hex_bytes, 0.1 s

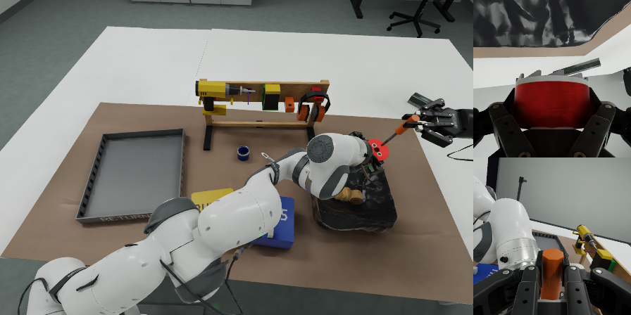R 448 465 449, -99 6 14, 12 -25 96, 21. L 456 656 487, 75 55 37, -31 -20 93, 79. Camera 866, -1 81 58, 100 1 0

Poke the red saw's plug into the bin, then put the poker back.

800800800800800800FFD8008008008008008008FF
